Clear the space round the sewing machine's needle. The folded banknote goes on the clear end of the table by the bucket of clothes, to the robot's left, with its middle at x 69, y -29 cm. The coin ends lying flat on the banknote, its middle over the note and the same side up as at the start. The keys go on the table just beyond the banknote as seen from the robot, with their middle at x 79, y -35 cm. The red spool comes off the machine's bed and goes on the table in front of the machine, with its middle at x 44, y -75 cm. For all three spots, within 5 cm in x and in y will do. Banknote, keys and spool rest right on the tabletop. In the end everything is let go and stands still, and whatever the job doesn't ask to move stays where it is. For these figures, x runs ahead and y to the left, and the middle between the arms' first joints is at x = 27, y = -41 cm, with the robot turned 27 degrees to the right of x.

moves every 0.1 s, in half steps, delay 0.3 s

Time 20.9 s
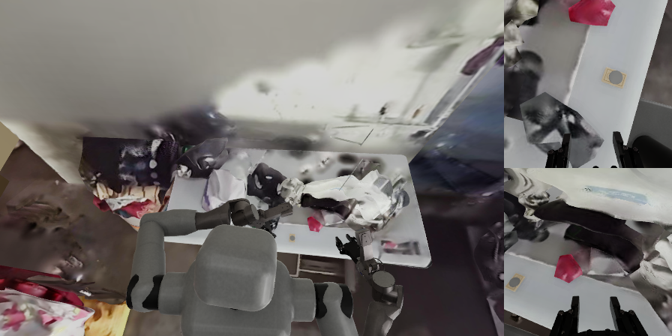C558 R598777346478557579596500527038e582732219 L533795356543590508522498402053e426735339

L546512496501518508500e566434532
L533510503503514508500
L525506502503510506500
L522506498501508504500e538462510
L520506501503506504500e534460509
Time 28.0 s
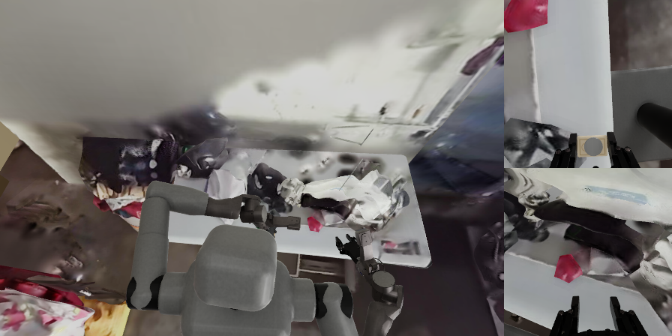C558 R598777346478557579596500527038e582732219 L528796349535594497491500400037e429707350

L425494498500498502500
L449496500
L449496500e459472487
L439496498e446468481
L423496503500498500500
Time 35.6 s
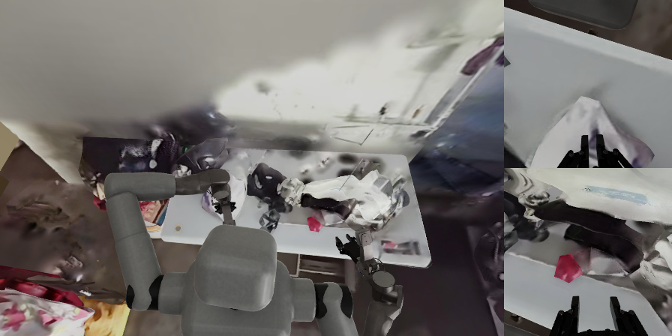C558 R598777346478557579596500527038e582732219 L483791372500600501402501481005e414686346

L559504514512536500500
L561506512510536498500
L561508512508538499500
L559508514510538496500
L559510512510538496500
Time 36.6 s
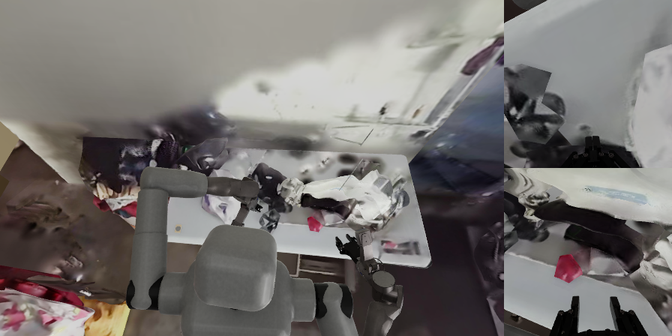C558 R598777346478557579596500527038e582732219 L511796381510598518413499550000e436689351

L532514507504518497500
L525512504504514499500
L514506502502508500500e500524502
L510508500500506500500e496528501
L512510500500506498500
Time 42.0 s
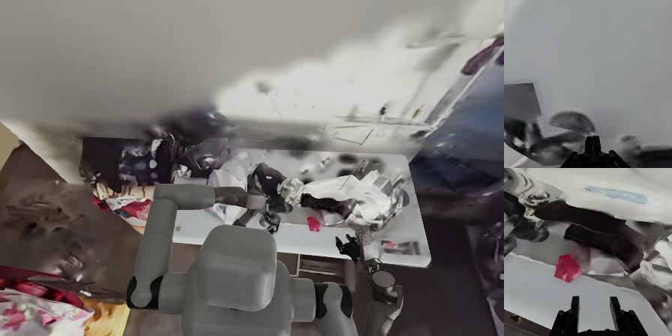C558 R598777346478557579596500527038e582732219 L523808379519597518433500574000e438711350

L504500487e491518495
L503500483
L502500486
L502500488
L502500488
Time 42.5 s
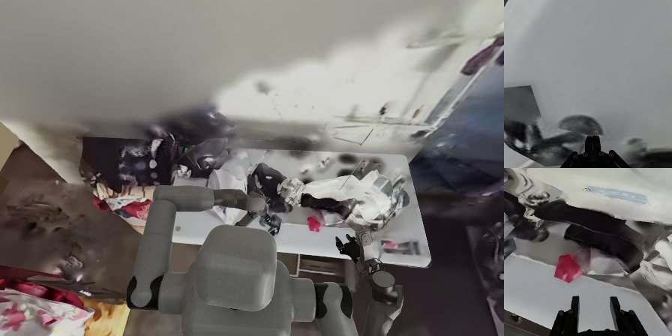C558 R598777346478557579596500527038e582732219 L523808376519597518433500574000e437713350

L502500488
L501500494
hold
hold
hold
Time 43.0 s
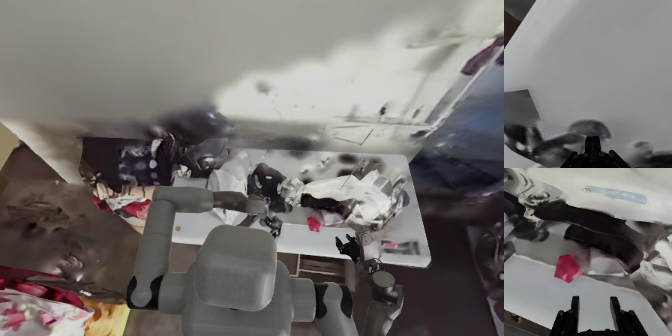C558 R598777346478557579596500527038e582732219 L523808373519597518433500574000e436713350

L504476499
L508452499500498500500
L531450503499492506540
L545464503498488511540
L553474499497490509540
L541480503497492507540
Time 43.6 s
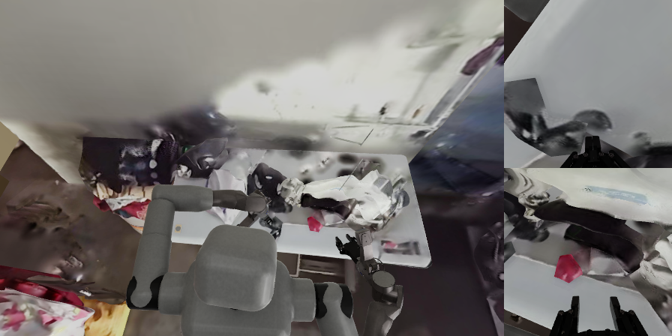C558 R598777346478557579596500527038e582732219 L524802373516597517430500571010e439711350

L531484505499494506528
L525494504499496504514e536510494
L520502501499496504500e529514493
L518508497
L518506497498496502500
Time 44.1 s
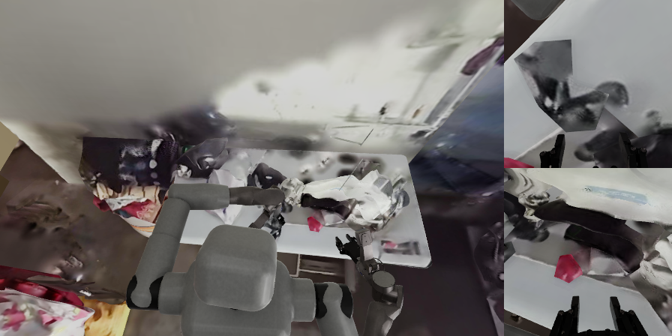C558 R598777346478557579596500527038e582732219 L534797373509598515425497566070e451710350

L516506499
L516508499498496502500
L514508498
L510504496
L509502492
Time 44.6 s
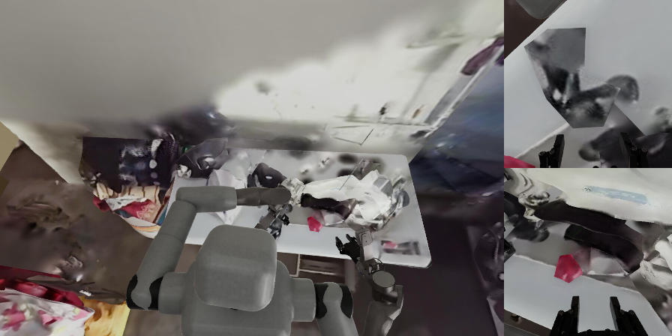C558 R598777346478557579596500527038e582732219 L537799373506599514423495563070e456713348

hold
hold
hold
hold
hold
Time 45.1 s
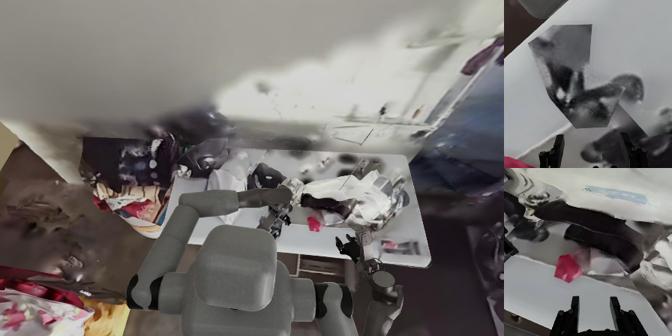C558 R598777346478557579596500527038e582732219 L538800373506599513422496563070e458718346

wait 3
L498506498500496502500
L495512497500494502500
L501512492498494498500e500492502
L499510496500494498500e501484506
L492510503502494502500
L494510499500494502500
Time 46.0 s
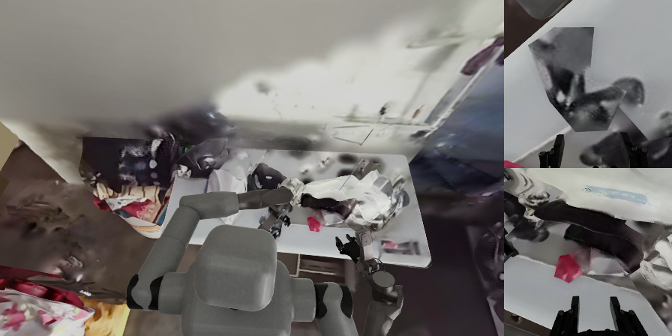C558 R598777346478557579596500527038e582732219 L538802371506599513420497560070e458720346

L496512499
L500514498
L502510498
L501508496e500500500
L502506498e500494502
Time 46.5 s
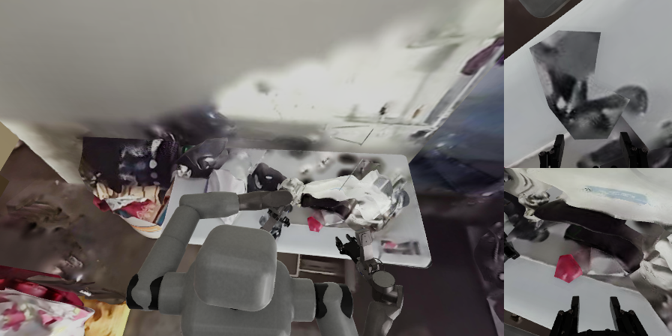C558 R598777346478557579596500527038e582732219 L537804372504599515418495558070e458720346

L500504502
L500504500
L501506496e500496502
L500506498e501492504
L500500500
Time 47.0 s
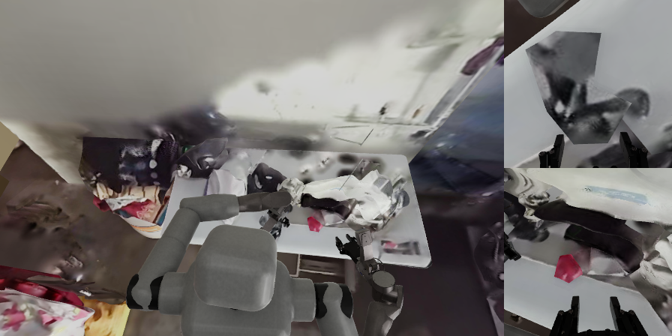C558 R598777346478557579596500527038e582732219 L537806372504599514418495558070e458723345

hold
hold
hold
hold
Le499486506
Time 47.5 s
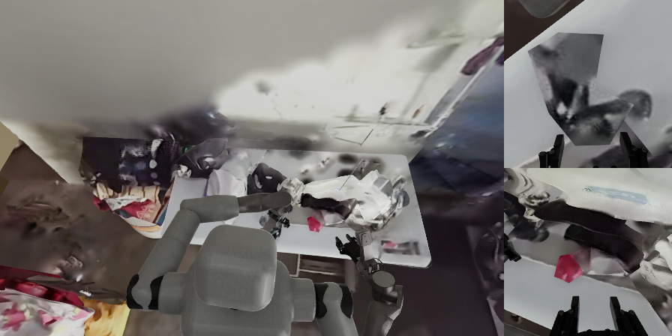C558 R598777346478557579596500527038e582732219 L538806372504599514418495558070e458724344

Le499486506
L500502500500500500494
L500502500500500500494
L498502500500500500490e499490504
L496502503500500500493e499490504
L495502505
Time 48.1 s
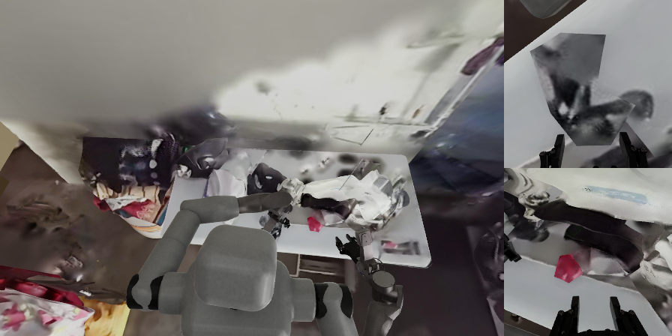C558 R598777346478557579596500527038e582732219 L538806371505599514418496558065e458724344

L495504505
L495504505
L495502505
L495502505502500502495
L495504505502500502495
L495504505
L493504505
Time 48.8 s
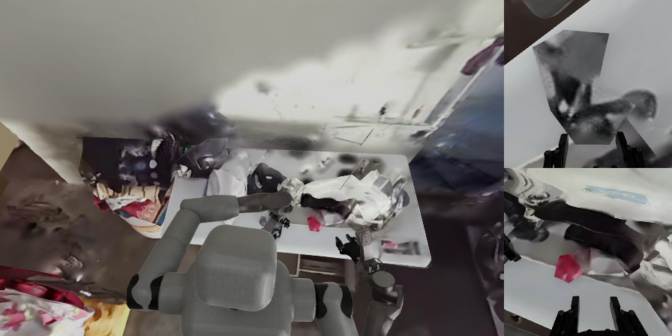C558 R598777346478557579596500527038e582732219 L539806371506599513419497558059e458724344

L493504505
L493504505
L493504505500498502493
L493504505500498502493
L493504505500498502494
L493504505500500502494
L493504505502500502495
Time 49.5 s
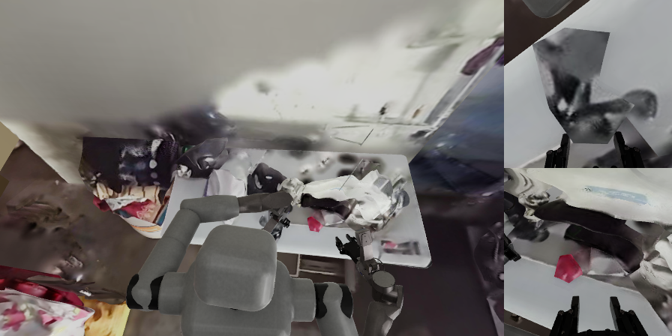C558 R598777346478557579596500527038e582732219 L539805371506599513419497558055e458724344

L493504505502498502460
L492504503
L492504503
L492504503
L495504505
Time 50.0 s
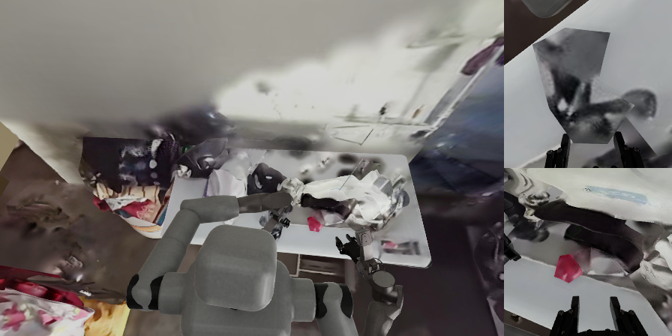C558 R598777346478557579596500527038e582732219 L539805371505599514419496558055e458724344

L495496505
L494488503
L496474503e496460515
L502462502e497446519
L498472511
L499490506
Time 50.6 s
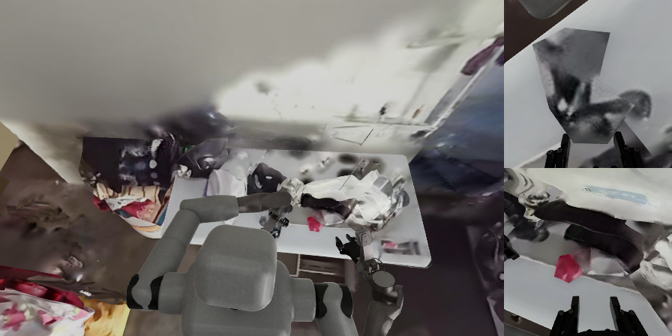C558 R598777346478557579596500527038e582732219 L538804370505599512418497557055e458723345

hold
hold
L502496500
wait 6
L480486501500496500490
L460472503500494500490
L445464509500492500490e447452521
